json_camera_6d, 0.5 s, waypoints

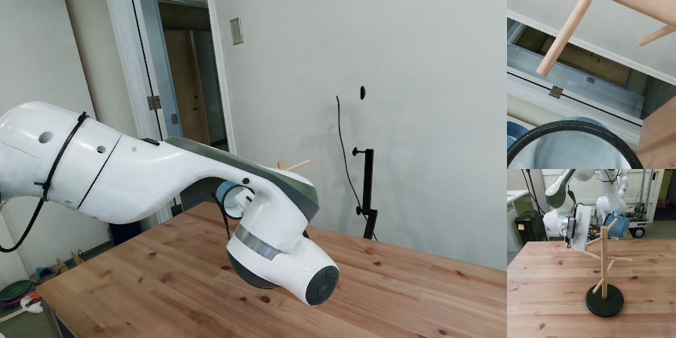R -19 115 748, -38 -19 91, 47 81 36, 8. Camera 542, -12 -95 -28
{"arm": {"position": [-0.019, 0.115, 0.748], "rotation": [0.799, -0.560, 0.220, 0.467, 0.807, 0.361], "gripper": 0.008}}

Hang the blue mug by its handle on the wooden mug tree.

{"arm": {"position": [-0.015, 0.097, 0.741], "rotation": [0.784, -0.593, 0.185, 0.491, 0.774, 0.400], "gripper": 0.000}}
